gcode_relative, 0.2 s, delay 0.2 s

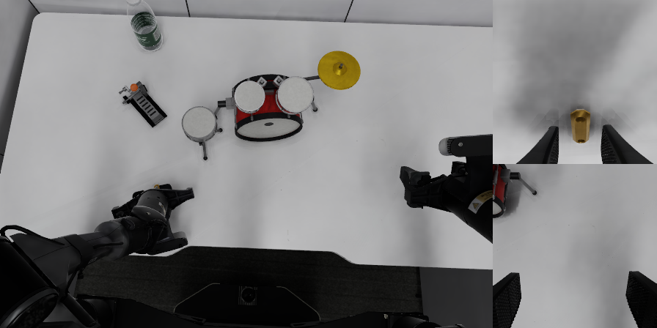R 268 -265 274, 56 11 -82, 16 -99 -2, 76. L 253 221 21, 45 15 -88, -32 95 0, 29. Camera 100 16 864, 27 2 -96, 6 -100 0

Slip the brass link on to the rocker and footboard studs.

T1 G91 G1 X0.0 Y0.0 Z0.0 A0.0 B0.0 C0.0 S75.4
